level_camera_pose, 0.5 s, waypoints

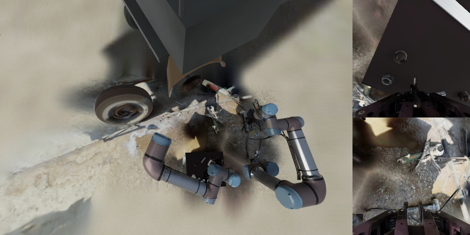R 568 1179 253, -1 100 0, 8 0 100, 24. L 280 1240 -63, -23 91 34, -84 0 -55, 2. Camera 1480, 0 97 23, 100 0 0
R642795313499600500508500600024 L570810234477591534416500445002

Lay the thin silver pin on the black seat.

L570811235478591534416500445020
